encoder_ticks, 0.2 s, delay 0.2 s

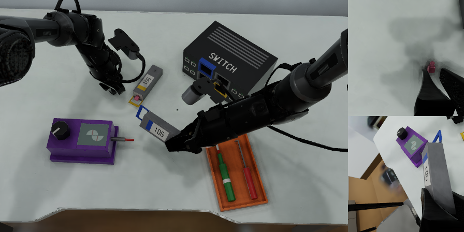R joints 23 129 -51 -83 -50 69, 262 -9 121, -4 80 -60, 66 -43 -62, 24. L joints -16 153 -106 -4 40 38, 467 150 14, 6 -9 -99, -78 -63 0, 23. Camera 1 0 707, 48 -1 -88, 0 -100 1
2314,3520,1471,1105,1482,2828,24,1861,3788,837,2005,2501,2475,23

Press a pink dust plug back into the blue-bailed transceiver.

2296,3523,1478,1104,1504,2837,0,1866,3791,834,2010,2502,2482,21
